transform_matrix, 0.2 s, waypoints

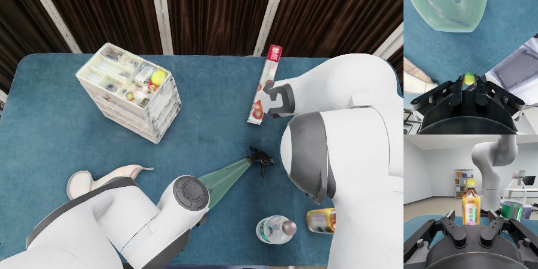R 293 -342 119, -99 -15 -5, -15 99 0, 85. L 164 100 61, -24 28 -93, -77 -64 0, 25. Camera 164 -11 855, 36 1 -93, 5 -100 1
right matrix: -0.049 -0.146 -0.988 0.293 -0.007 0.989 -0.146 -0.342 0.999 0.000 -0.049 0.119; gripper: 0.085
left matrix: 0.591 -0.772 -0.235 0.164 -0.718 -0.636 0.283 0.100 -0.368 0.002 -0.930 0.061; gripper: 0.025

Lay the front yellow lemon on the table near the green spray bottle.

left matrix: 0.587 -0.765 -0.265 0.165 -0.718 -0.643 0.266 0.086 -0.374 0.035 -0.927 0.037; gripper: 0.000
